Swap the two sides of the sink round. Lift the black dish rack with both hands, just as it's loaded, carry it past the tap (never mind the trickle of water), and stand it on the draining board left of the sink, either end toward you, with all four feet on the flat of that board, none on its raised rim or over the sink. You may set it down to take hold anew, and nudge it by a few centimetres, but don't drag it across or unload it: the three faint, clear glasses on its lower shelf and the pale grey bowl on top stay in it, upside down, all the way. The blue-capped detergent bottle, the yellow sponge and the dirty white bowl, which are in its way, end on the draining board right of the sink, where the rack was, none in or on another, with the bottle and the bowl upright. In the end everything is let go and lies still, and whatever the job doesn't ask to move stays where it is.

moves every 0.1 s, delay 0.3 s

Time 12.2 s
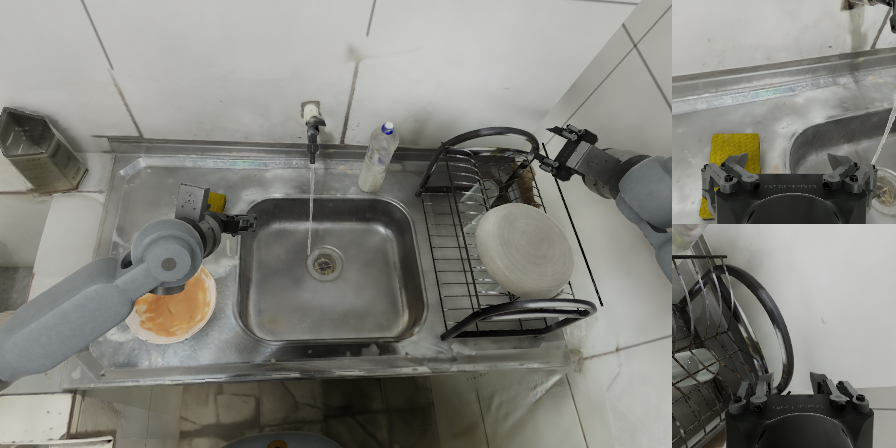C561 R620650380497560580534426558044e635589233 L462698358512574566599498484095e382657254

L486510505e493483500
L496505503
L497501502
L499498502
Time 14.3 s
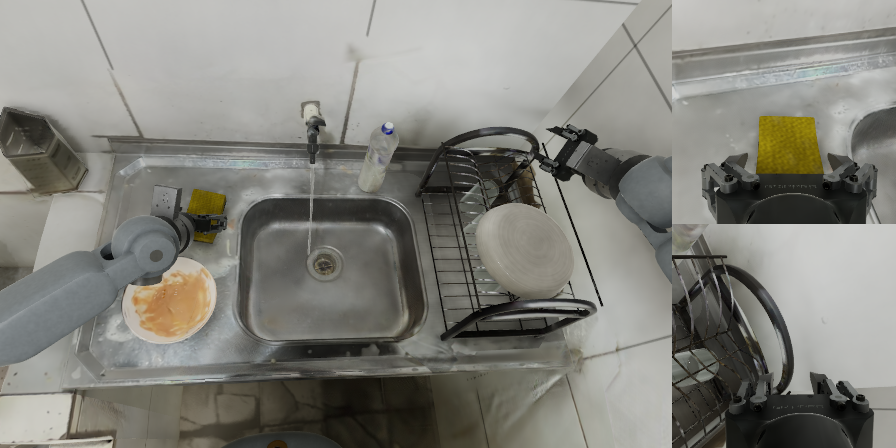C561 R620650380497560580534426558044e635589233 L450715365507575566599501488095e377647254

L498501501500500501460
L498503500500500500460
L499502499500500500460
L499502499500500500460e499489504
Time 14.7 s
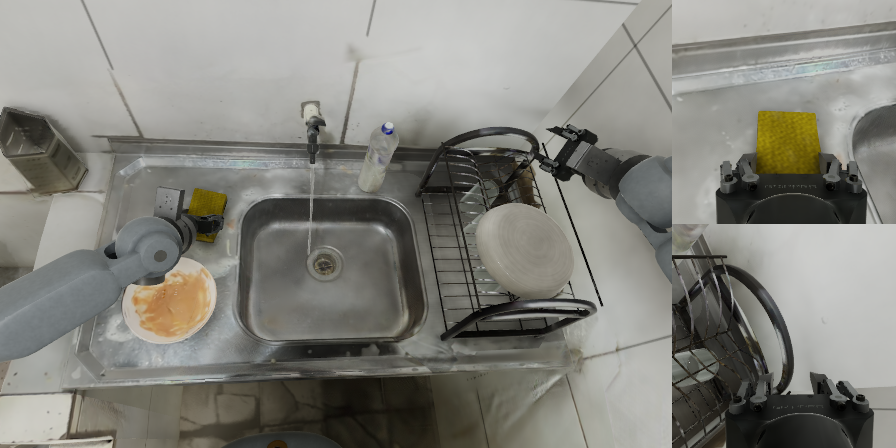C561 R620650380497560580534426558044e635589233 L450716365508575565599501488066e377644255

L499497499499500500460e498486504
L499492499
L499481500
L500472500
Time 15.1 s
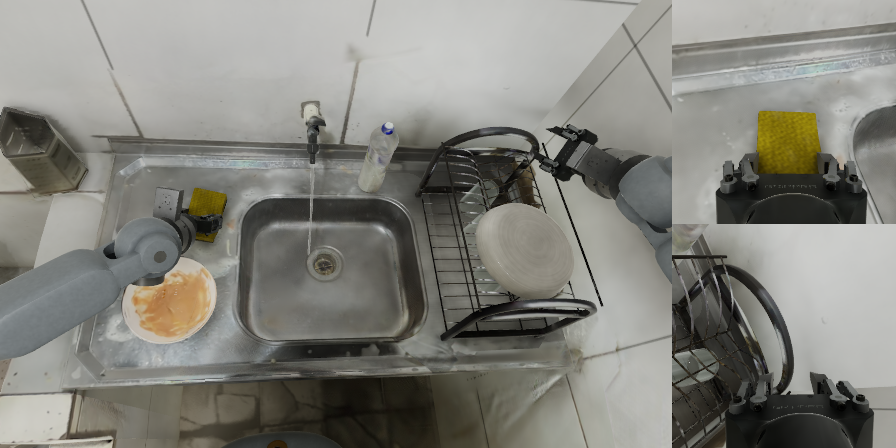C561 R620650380497560580534426558044e635589233 L450716365508576565599500487066e376642255

L501474502
L501482502e498483503
L500493500e499485503
L499496501
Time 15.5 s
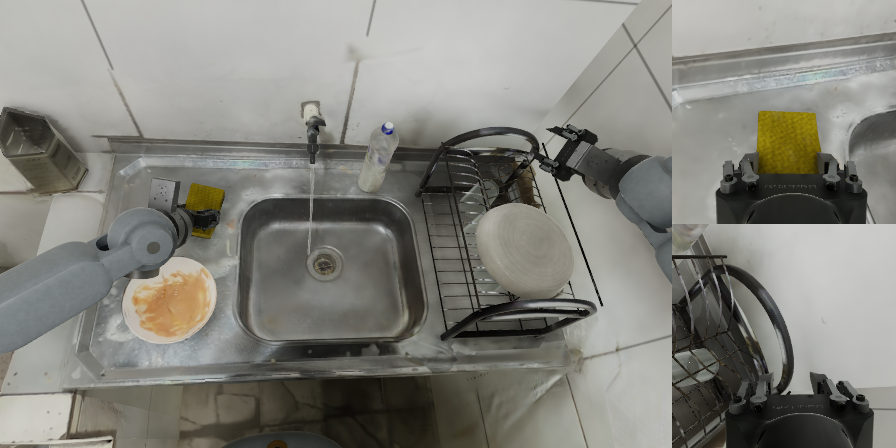C561 R620650380497560580534426558044e635589233 L450707365508576565599500487066e376638256

hold
hold
hold
hold
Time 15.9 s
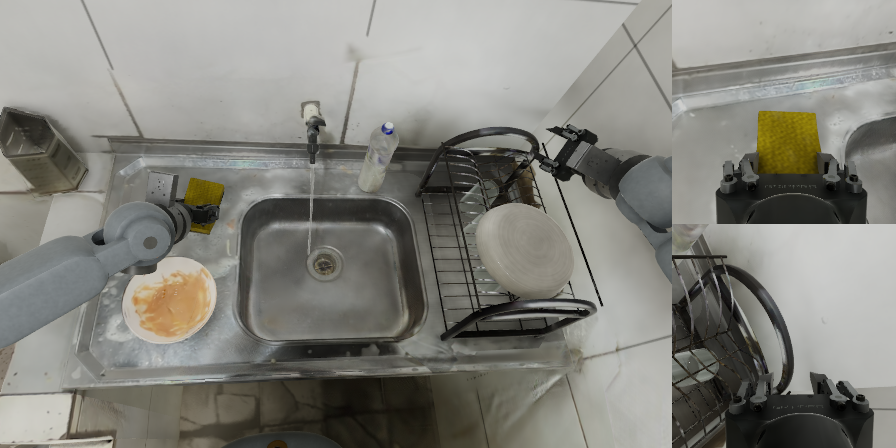C561 R620650380497560580534426558044e635589233 L450706365508576565599501487066e375635256

hold
hold
L506499498
L512498497
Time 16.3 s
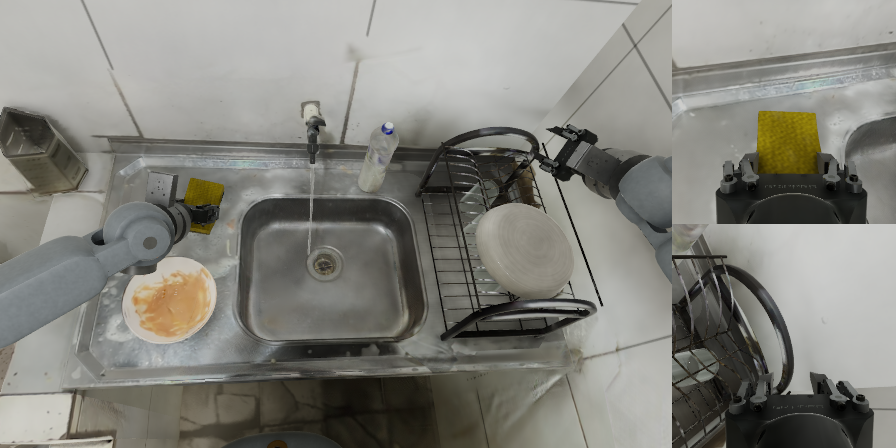C561 R620650380497560580534426558044e635589233 L450706365508576565599500487066e375635257

L529500493501503500490
L540502489501505500490
L553507483500506500490e518502522
L559510481499507500490e523505526
L561511476499508501490
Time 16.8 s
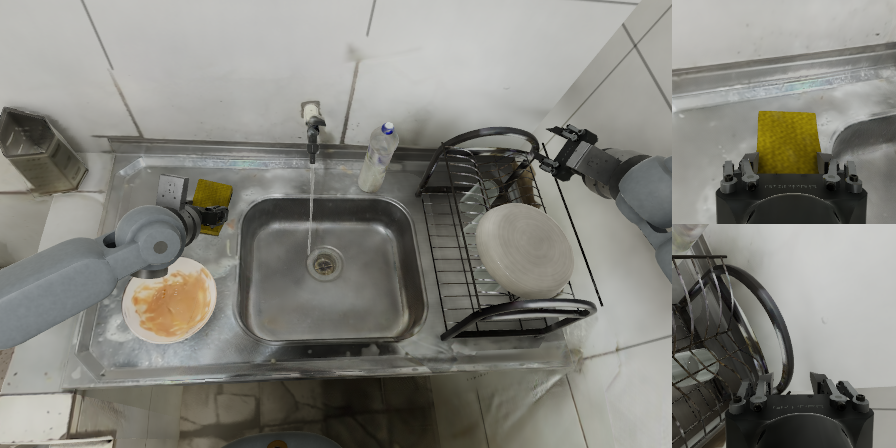C561 R620650380497560580534426558044e635589233 L460705362510575565599501485066e379636261

L557512472500507500490
L554517464500508500490
L549519460500508500490
L540531462499507500490
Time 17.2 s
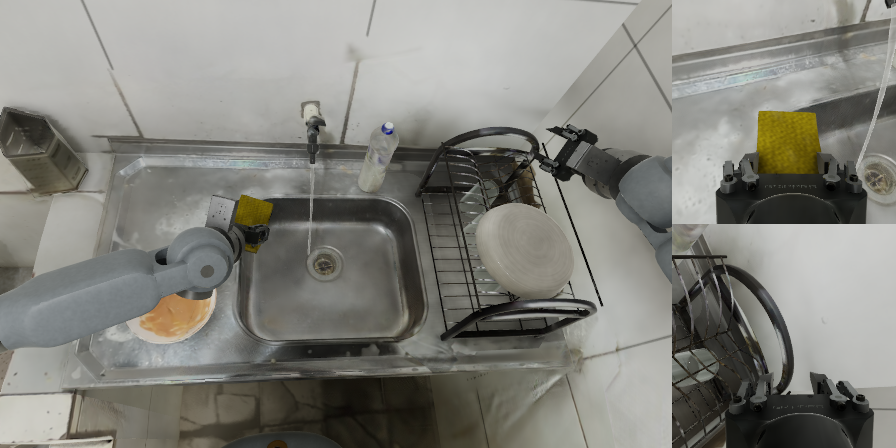C561 R620650380497560580534426558044e635589233 L483709354516575564597501476066e387640269

L533540467499506500490
L520547477499503501490
L513548485499502500490e512533494
L505544492e508531490
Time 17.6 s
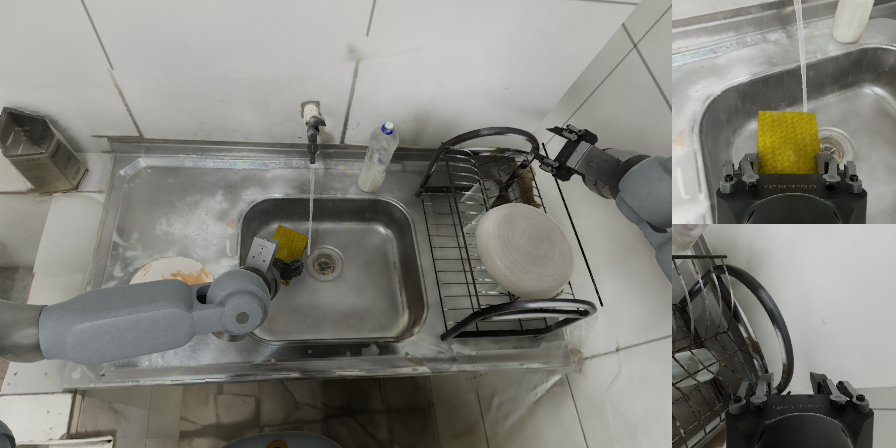C561 R620650380497560580534426558044e635589233 L500720339522575562594501466066e394647272

L502540495
L502529499
L500525499
L500517500
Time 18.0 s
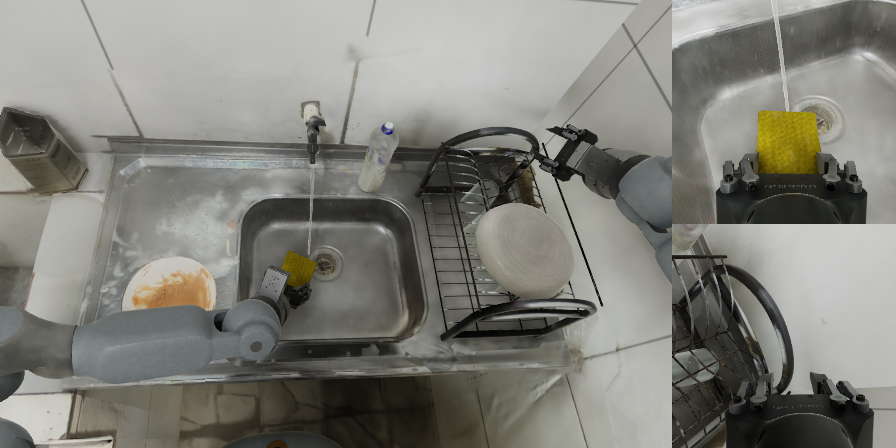C561 R620650380497560580534426558044e635589233 L504737335523575562594500465066e398657271

L500512500
L500507499
L501504499
L501502499500501501530
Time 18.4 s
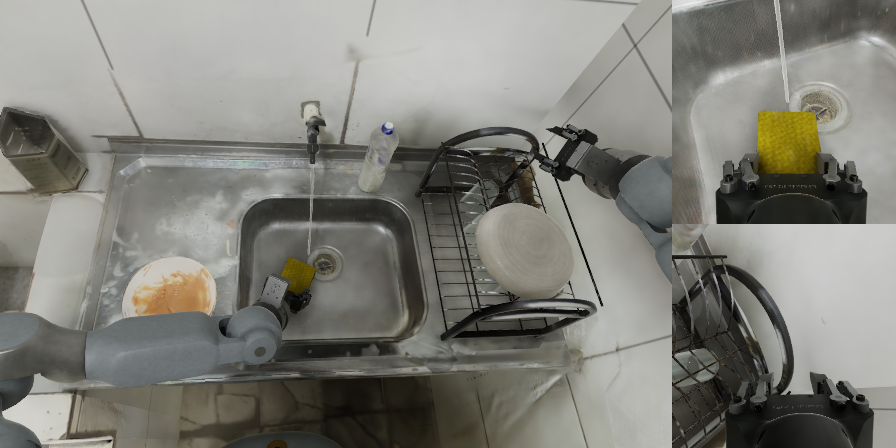C561 R620650380497560580534426558044e635589233 L504744335523576561594500465066e400660270

L501502499500501501530
L500501499500500500526e500505497
L500501500500500500509e499505496
hold
